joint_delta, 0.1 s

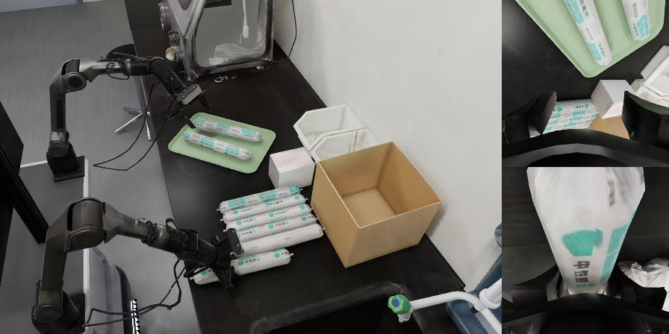R joints 0 117 -65 17 12 -14, 473 -293 24, 57 5 -82, 1 100 6, 40. L joints -2 110 -98 -22 54 79, 492 219 199, 47 -32 -82, 86 36 36, 68. Camera 336 -886 1039, 21 68 -70, 96 -29 0

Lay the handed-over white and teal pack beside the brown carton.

R503525496469414499487 L516542499510530459499
